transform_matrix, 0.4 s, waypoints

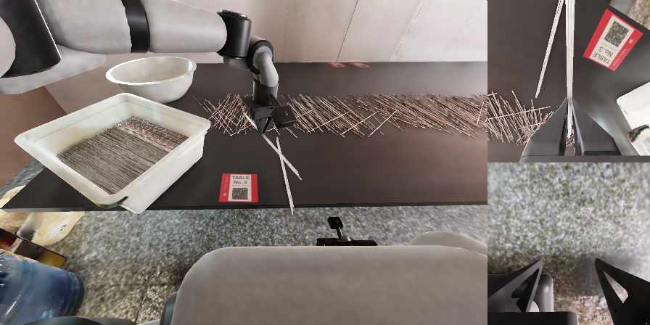R 304 -290 -351, 37 0 -93, 0 -100 0, 89. L 465 9 108, -1 1 -100, -38 93 1, 6. Base. Camera 64 61 389, 70 0 -71, -1 -100 0
right matrix: 0.931 0.004 0.366 0.304 0.005 -1.000 -0.002 -0.290 0.366 0.003 -0.931 -0.351; gripper: 0.089
left matrix: -0.926 -0.377 -0.015 0.465 -0.378 0.926 0.009 0.009 0.010 0.014 -1.000 0.108; gripper: 0.006
base: 0.000 0.000 0.000

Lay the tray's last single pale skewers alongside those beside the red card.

right matrix: 0.931 0.004 0.366 0.304 0.005 -1.000 -0.002 -0.289 0.366 0.004 -0.931 -0.351
left matrix: -0.989 -0.148 -0.006 0.463 -0.148 0.989 0.017 -0.065 0.003 0.017 -1.000 0.063; gripper: 0.001
